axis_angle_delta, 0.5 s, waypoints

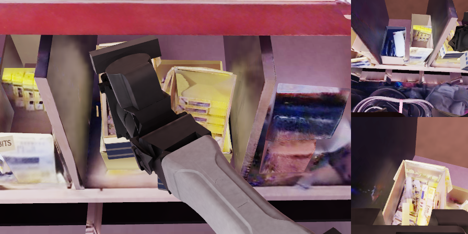R 610 40 130, 79 25 -56, 29 -96 -1, 19. L 333 247 313, 73 0 -69, 0 -100 0, 73. Camera 153 0 829, 53 -4 -84, -7 -100 1

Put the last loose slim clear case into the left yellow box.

right position: -2.8 -1.4 8.1; rotation: 0.30 -0.95 0.06 16.4; gripper: 2.1
left position: 0.0 0.0 0.0; rotation: 0.06 0.99 -0.16 0.1; gripper: 7.4
